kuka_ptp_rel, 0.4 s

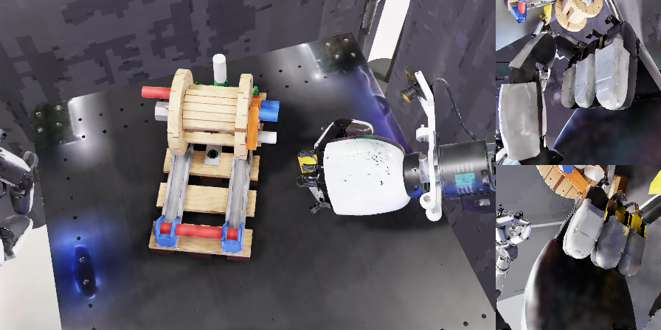R joints -42 -64 75 -63 36 -69, 498 -154 31, 36 -4 -93, -11 -99 0, 28, tips 32 97 71, 33 43 77, 25 75 6, 39 75 -6, 52 74 -22. L joints 35 -36 62 31 -32 16, 455 211 182, 1 -64 -77, 91 -32 27, 0, tips 23 -80 64, 23 -53 66, 23 -72 9, 39 -70 -3, 56 -67 -12. Camera 171 74 698, 47 -14 -87, -29 -96 0

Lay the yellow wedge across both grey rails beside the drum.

R: PTP_REL {A1 0.08, A2 -0.22, A3 0.25, A4 -0.92, A5 -0.10, A6 0.75}
R: GRIP(0.0)
R: SET_thumb({thumb_x 0.8, thumb_y -8.2, thumb_z -2.4})
R: SET_index({index_x 0.1, index_y 6.5, index_z -2.6})
